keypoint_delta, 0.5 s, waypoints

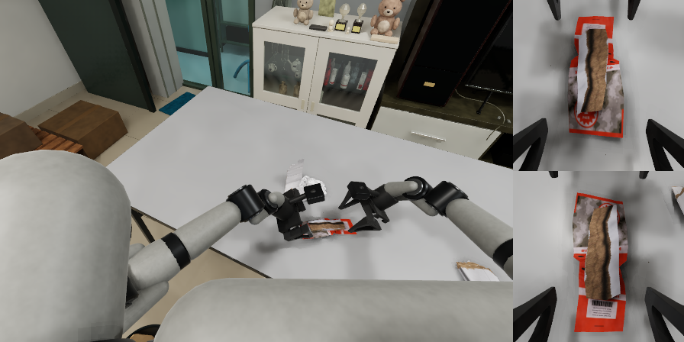R 257 616 389, -66 75 -8, -12 1 99, 74. L 134 609 373, 67 74 6, 10 0 -100, 82. Base. Camera 667, 0 73 68, 100 0 0

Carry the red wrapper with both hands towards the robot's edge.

R508503500500500496500501505 L513505501499499504500500495 B500500500
